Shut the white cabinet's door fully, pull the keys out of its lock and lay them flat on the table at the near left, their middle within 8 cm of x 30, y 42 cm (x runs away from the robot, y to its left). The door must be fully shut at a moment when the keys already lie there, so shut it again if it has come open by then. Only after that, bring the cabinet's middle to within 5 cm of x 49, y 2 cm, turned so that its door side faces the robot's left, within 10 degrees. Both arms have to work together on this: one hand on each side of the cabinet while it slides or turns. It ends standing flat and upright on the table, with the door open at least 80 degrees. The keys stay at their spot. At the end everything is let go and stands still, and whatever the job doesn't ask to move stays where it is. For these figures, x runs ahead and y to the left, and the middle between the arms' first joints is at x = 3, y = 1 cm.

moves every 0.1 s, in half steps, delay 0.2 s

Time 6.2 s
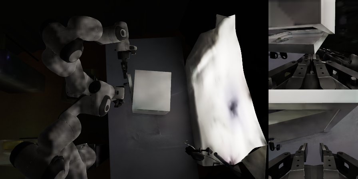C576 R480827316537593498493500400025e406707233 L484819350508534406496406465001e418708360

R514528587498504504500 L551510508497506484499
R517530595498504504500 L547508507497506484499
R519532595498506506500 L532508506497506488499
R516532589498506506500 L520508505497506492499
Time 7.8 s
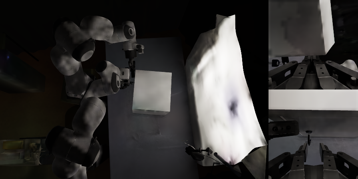C576 R488832345538592498493501400025e436714248 L496820351509531405485407468001e430710362

R493516515 L500504502
R493514511 L500504502
R493514511 L500504502
R493512511 L500504502
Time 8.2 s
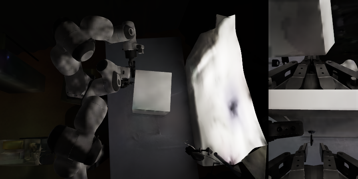C576 R488833346538593498493501400025e438715249 L496820351509531405485407468001e430710362

R493512511 L500504502
R495510508
R498506504
hold
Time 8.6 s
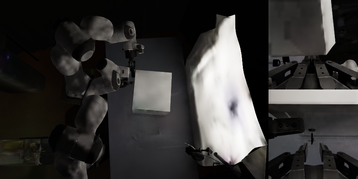C576 R487834347538593497492500400025e438715250 L496821351509532406485407467001e430710362

R504498498
R502496498
R500496498
R498496498
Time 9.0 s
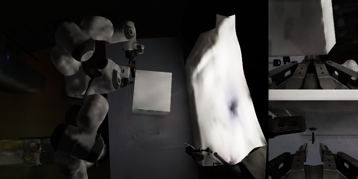C576 R487835348537593497491500400025e440716251 L496821352509532406485407467001e430710362

R498496498
R498496498
R498496498
R498496498
R498496498 L498496498
R498496498 L498496498
R500496498 L498496498
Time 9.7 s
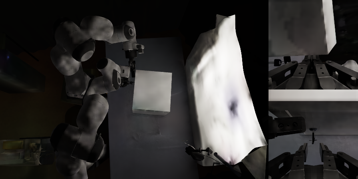C576 R487834348537593497491500400025e440716251 L496821352509533406485407466001e430710362

R500496496 L498496498
R500496496 L498496498
R500496496 L498496498
R510504495 L500496498
R520512495 L502496498
R530520494 L502496498
R538528495 L502496498
R538536497 L502496498
R536542503 L502496498
R525540510502502506500 L502496498
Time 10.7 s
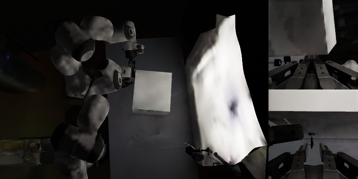C576 R491835346540592495491499400025e440716251 L496821352509533406485407466001e430710362

R515534517504502506500 L502496498
R509528519504500506475 L502496498
R505522520504500506475 L502496498
R505520518504500506475 L502496498
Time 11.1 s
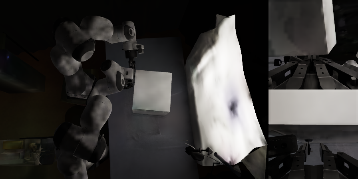C576 R494837345539592494491498400024e442717252 L496821352509533406485407466001e430710362

R505522512502500506489 L502496498
R505522512 L502496500
R503520510
R503520508
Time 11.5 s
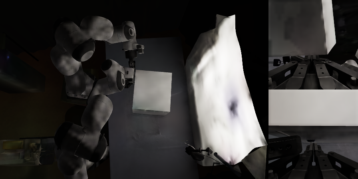C576 R494837346539592495491499400001e443718252 L496821351509532406485407467001e430710362

R503520508
R503520508
R503520508
R503520508
R493520509
R481520509 L502498500
R469520510 L504498500
R459520511 L504498500
R449520512 L504498500
R441520510 L504498500
R446518506 L504498500
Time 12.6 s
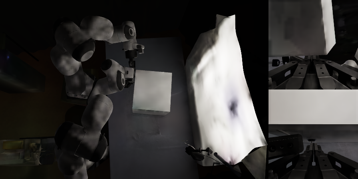C576 R493837347539592496491499400001e443718252 L496821351509532406485407467001e430710362

R458512501
R468504496500502504499
R472500494 L502498500
R470498494500502506499
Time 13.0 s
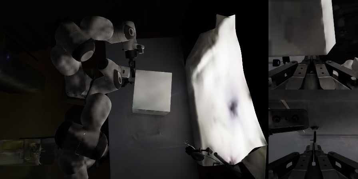C576 R487840349537593496491500400001e443718254 L496821351509532406485407467001e430710362

R468498494500502506499 L500498500
R467498492501502508499
R473498492500502506499
R477498490500502506499
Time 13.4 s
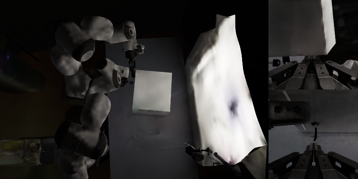C576 R485840350537593497492500400001e443718254 L496821351509532406485407467001e430710362

R481498489
R481496489
R481496489
R481496489
R485494489
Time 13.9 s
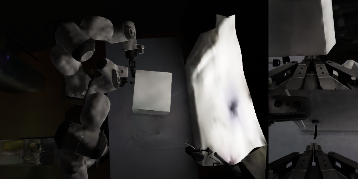C576 R484840350536593497491500400001e442718254 L496821351509532406485407467001e430710362

R493492490
R499490490
R503488492
R504490494
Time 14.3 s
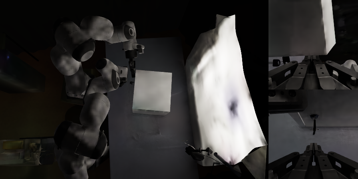C576 R482841349533594497490500401001e442718254 L496821351509532406485407467001e430710362

R504494496
hold
hold
R500504502
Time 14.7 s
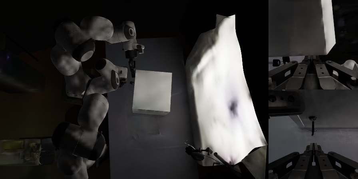C576 R482839348534594497491500400001e441717253 L496821351509532406485407467001e430710362

R500504502
R500502502
R500502502
R500502502
R500502502
R500502502
R500502502
R500502502500500500524 L492530507
R498502502500500500524 L489556513
R498502502500500500524 L489586515
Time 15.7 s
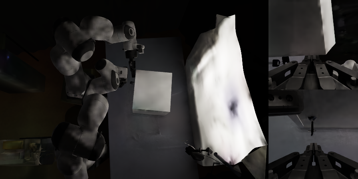C576 R482839348534594497491500400001e440717253 L496821351509532406485407467001e430710362

R500502502500500500513 L489616515
R500502502 L489624511
R508504501 L488634507
R514504503 L490634507
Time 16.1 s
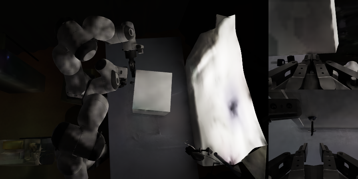C576 R482839348534594497491500400025e441717253 L496826353512532406486407466001e434712363

R518504503500500498500 L493622509500506498499
R528506502 L497612508500506498499
R532506504500500496500 L500600506502506498499
R530506506 L500582506502506498499
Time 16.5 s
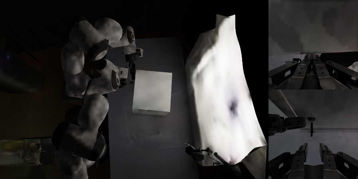C576 R483839348534594496490500400025e441717252 L496839352512531406486407467001e445717367

R535506508 L500564506502506498499
R539506511502498494500 L498552506
R543506511502498494500 L496544506
R543508513500498494500 L494542506
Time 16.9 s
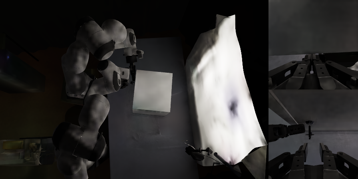C576 R485840346535594496489499401025e441717252 L497845352511531405486406468001e451721369

R541508513500498494500 L494542506
R537508513500498494500 L494542506
R537508513500496494500 L494540506
R537506511499496492500 L494538504
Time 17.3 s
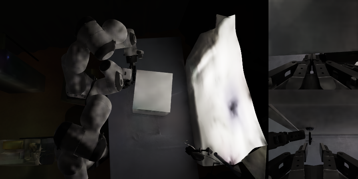C576 R489840346536593496489500401025e442718253 L497846352511531405485406468001e452722369

R533506512500498494500 L494534504
R527506512500498494500 L492522501
R521504513 L492508499
R519504513 L494496498
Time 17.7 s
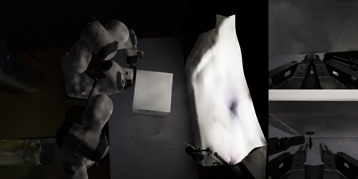C576 R492840346537593496489500401025e443718253 L497850353510532406485407467001e455724370

R519504513 L496488500
R517504513 L498486500
R515504511 L498486500
R509506507 L498486498
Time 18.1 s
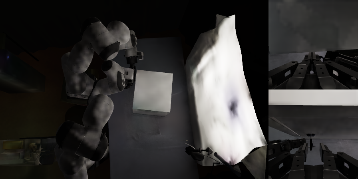C576 R493840347537593496490500400025e444719253 L497852353509532406485407467001e457726370

R504504504 L498486498
L498486498
R496498500 L498490498
R496494498 L496492498
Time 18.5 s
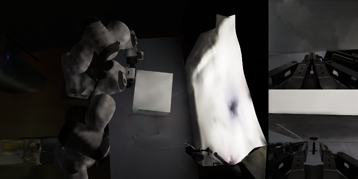C576 R495841348538592496491500400025e446720254 L497852353509532406484407467001e457725370

R498494498 L494496498
R500494496 L492500499
R502496494 L494502498
R502496494 L496502500
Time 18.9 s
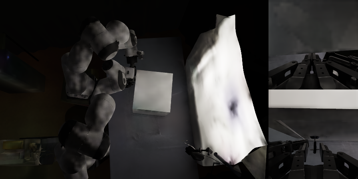C576 R494841348538592496490500400025e446720254 L497850353509531406484407467001e456725370

R502496496
R500496496
R498496496
R498496498
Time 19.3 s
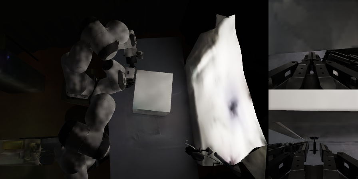C576 R495841348538592496490500400025e446720254 L496850353510531405484407468001e456725370

R504490494 L506502500
R509486491500502500500 L510502499
R509486491 L510502499
R507488491 L510502499
R502494494500500502475 L510502499
R500496494500500502475 L510502499
R498498494500500502475 L510502499
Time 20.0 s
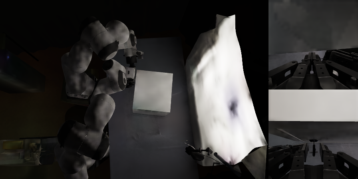C576 R496840348540592496489500401025e445720254 L497850353510531406484407468001e455724370

R498498494500500502489 L508502497
R498498496500500502495 L506502498
R498498496500500502495 L502504498
R498500496500500502495 L502504498
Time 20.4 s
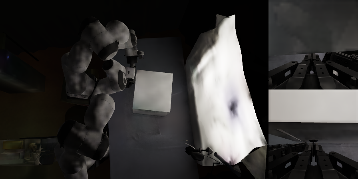C576 R496840348540592496489500401005e445719254 L497850353509532406484407467001e456724370

R498500496 L502504498
R498500496 L502504498
R498500496 L502504498
R498500496 L502504498
R486500497 L502504500
R476500500 L504504500
R464500501 L504504500
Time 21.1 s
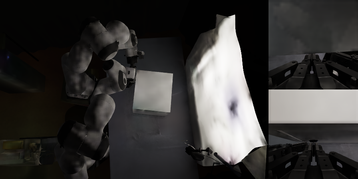C576 R496840347539592496489500401005e445719254 L498850353509532406484407467001e456725370

R456500501 L506504500
R448500504 L506504500
R448500504 L506504502
R458502503 L506502502
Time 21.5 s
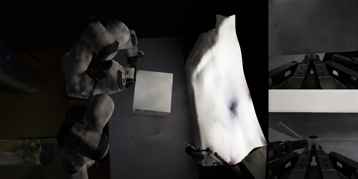C576 R493839348539592496490500401005e444719253 L498850353509532406484407467001e456725370

R466502504500504500495 L504502502
R474502506502504502495 L504502502
R476502508 L502502502
R474502508502504502495
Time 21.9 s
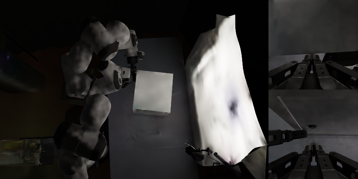C576 R488839347538593496491500400005e442718253 L498850353509532406484407467001e456725370

R472502508502502504495
R475502510 L500502502
R483500509
R489500509
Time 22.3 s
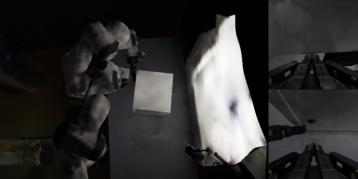C576 R485840347536593496490500401005e441717253 L498850353509532406484407467001e456725370

R493502509
R492502507
R492502507
R493502509
R494502506
R496502506
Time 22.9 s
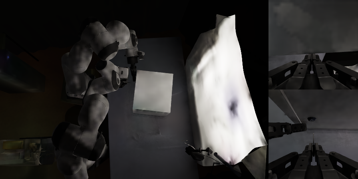C576 R484839348535593496490500400005e441717253 L498850353509532406485407467001e456725370

R500502504
R504502502
R504502502
R504502502
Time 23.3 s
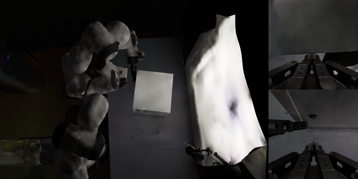C576 R483839348535593497490500400005e440717253 L498851353509532406485407467001e456725370

hold
hold
hold
hold
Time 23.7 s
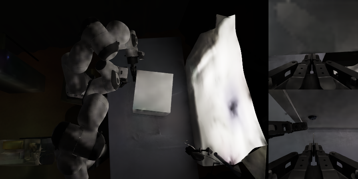C576 R483840348535593497490500401005e440717253 L498851353509532406485407467001e456725370

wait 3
R493502509503500508495 L494488528
R483504517505500516495 L488476555
R481504519505500520495 L485470565
R474506532508496526495 L501454568510506493499
R467508544512494531495 L514444561517516489499
R471510546514494531495 L515442541519520489499
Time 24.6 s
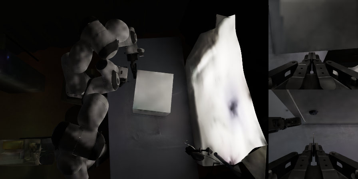C576 R481840350530595499487503401005e441717253 L499849359513533406484407466001e455725371

R474518564520492529495 L520436527523522486499
R476524580526492526495 L521434519525524486499
R474526586528492526495 L519440515527522488499
R472530594530492522495 L521444511529522488499
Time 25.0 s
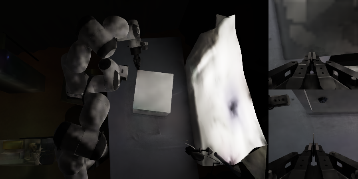C576 R476839356519598507488510401005e443718253 L506844368512539409475412459001e453723371

R475532600531492520495 L521450507529522490499
R475532604533492516495 L520452505529522490499
R484526581525494512495 L506462502524518494499
R486530581524494504495 L506468498524518494499
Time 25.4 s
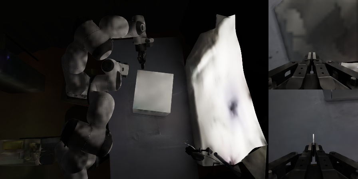C576 R472842369510597523488524404005e448723256 L514837371510549414464421451001e449719368

R488532587526496500495 L506470496526518492499
R487536599532498498495 L512470495527518490499
R488532581524498498495 L504472494524516492499
R493548577530496498495 L511470491527520488499
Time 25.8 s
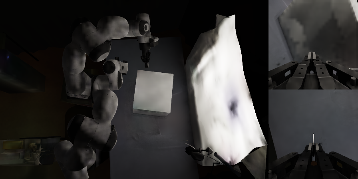C576 R469846380507593537489537408005e452728262 L520834372509557419457429445001e447718365

R501560576536496495495 L517470489533522486499
R506556562532498496495 L513474489529520486499
R516570529528498496495 L521470485533524482499
R522576502526496496495 L525470486537526479499
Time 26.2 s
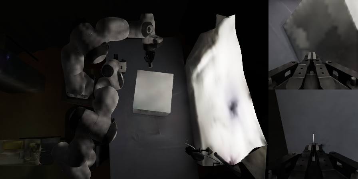C576 R468851390508585552489552415005e451734271 L526831372509566425449438440001e445716363

R520556497518496497495 L511476491531522484499
R521558486512496497495 L517472489533522482499
R521558483510498499495 L523472490537524479499
R525552484508498499495 L535468490540528475499
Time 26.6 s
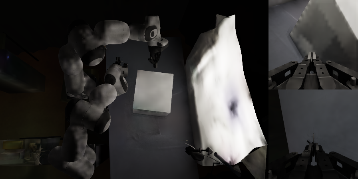C576 R471859390510578562491562422005e443741282 L534829370511574434440452436001e443714359

R527554480 L541464485544530473499
R517542487 L545464485544530473499
R510528495 L545464487544530473499
R504516502502498498520e518512499 L545464489544528473499
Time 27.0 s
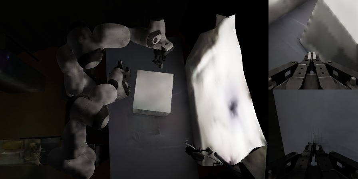C576 R474865387509576564491565425005e442745286 L543826368515583447429472435001e441713356

R502510506502498498520e518508497 L545464491544528473499
R497498492500498500520 L524470494533522482499
R496486476498498500511 L502476498521518488499
R499468464494498500500 L486482505514512495499
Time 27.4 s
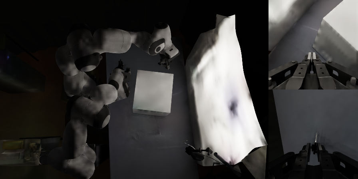C576 R474866387510575565491566425019e443746286 L554823366523590462421495440001e440713353

R497452460492498501500 L479484510512510497499
R493446460490498501500 L477486510510510499499
R491446461488498499500 L476486508510508499499
R489452463486500499500 L478486506506506500499
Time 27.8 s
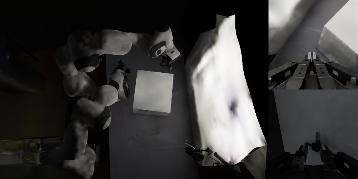C576 R474863386509575565491566425025e444744284 L556822365524591466419500442001e440713353

R488462467486500501500e518448441 L480488501
R488470469488500503500e522458446 L484494501
R490474471490498503500 L490500499
R496478470490496499500 L496504500
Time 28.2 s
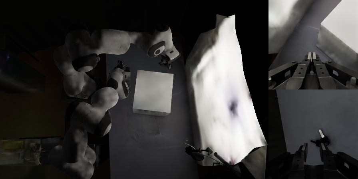C576 R474857383509578562490562422025e446737277 L554820366524592468417502444001e438712353

R498480470490496499500 L500506500
R496480472490496497500 L504504500
R494484476492496497500 L506502500
R496488478494496496500 L506502500
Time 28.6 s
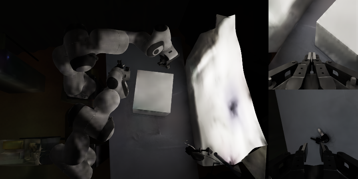C576 R473854382508580559489560421025e449734273 L553820366523592468417502445001e437711353

R497492480494496496500 L506502500
R497496480494496496500 L506502502
R499496482494496496500 L506502502
R499494482496496496500 L506502502
